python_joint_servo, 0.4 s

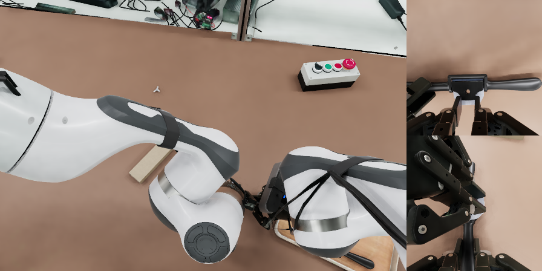R joints 57 26 -6 -129 120 163 -138, 363 -95 15, 16 55 -82, 96 -28 0, 19. L joints -28 43 -37 -109 90 138 72, 391 -38 36, 53 -14 -84, 30 95 3, 22. Camera 158 5 771, 45 8 -89, 17 -98 0
right.servo_j([0.990, 0.462, -0.110, -2.254, 2.100, 2.852, -2.415])
right.gripper.move(0.019)
left.servo_j([-0.482, 0.759, -0.648, -1.899, 1.575, 2.404, 1.251])
left.gripper.move(0.022)

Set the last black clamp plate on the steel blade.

right.gripper.move(0.000)
left.servo_j([-0.482, 0.756, -0.649, -1.900, 1.573, 2.403, 1.252])
left.gripper.move(0.037)
